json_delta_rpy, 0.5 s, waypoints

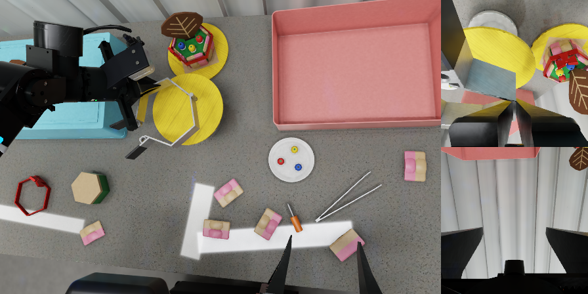R 248 -257 278, 100 -4 -9, 4 100 2, 84. L 513 43 178, 24 -52 -82, 92 38 2, 3. Camera 322 -210 726, 13 21 -97, 3 -98 -21

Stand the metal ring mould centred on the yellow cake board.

{"right": {"position": {"x": 0.0, "y": 0.0, "z": 0.1}}, "left": {"position": {"x": 25.8, "y": -14.1, "z": -28.7}, "rotation": {"roll": -0.9, "pitch": 1.1, "yaw": -3.2}, "grip": 0.00}}
